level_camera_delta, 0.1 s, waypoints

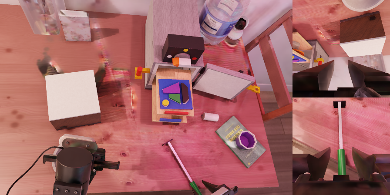R 292 792 36, -35 68 64, 88 -1 48, 41. L -58 626 131, 7 71 70, -100 0 10, 26. Camera 847, 14 91 39, 99 -15 0

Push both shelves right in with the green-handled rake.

R501501495500502502501 L499501500500501500499
